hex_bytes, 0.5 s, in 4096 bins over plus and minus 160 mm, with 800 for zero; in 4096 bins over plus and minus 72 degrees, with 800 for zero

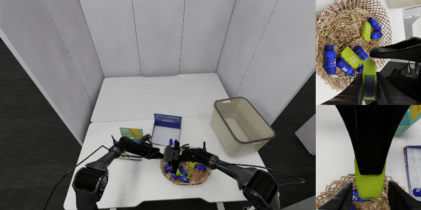R 27 830 393, -56 77 30, 18 -23 95, 43. L -10 815 397, 80 59 -1, 58 -78 -23, 14. Camera 994, -2 72 69, 100 3 0

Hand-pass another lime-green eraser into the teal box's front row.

6C28655D582377AA178F68256BC54D9047C79CEFFF
